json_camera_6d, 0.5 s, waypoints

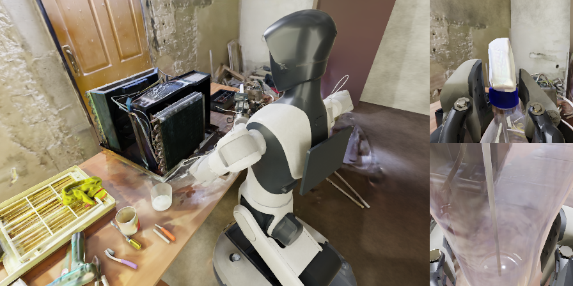R 159 -139 1365, -94 -9 32, 31 -60 74, 81. L 151 -281 1246, 3 -93 37, 100 2 -3, 28. Camera 809, 0 -79 -61
{"right": {"position": [0.159, -0.139, 1.365], "rotation": [-0.121, -0.796, -0.593, 0.309, -0.598, 0.740], "gripper": 0.081}, "left": {"position": [0.151, -0.281, 1.246], "rotation": [-0.023, -0.368, -0.930, 0.999, 0.022, -0.033], "gripper": 0.028}}

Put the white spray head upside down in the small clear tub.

{"right": {"position": [0.158, -0.135, 1.361], "rotation": [-0.116, -0.814, -0.569, 0.440, -0.556, 0.705], "gripper": 0.040}, "left": {"position": [0.153, -0.285, 1.241], "rotation": [0.032, -0.366, -0.930, 0.998, -0.042, 0.051], "gripper": 0.000}}
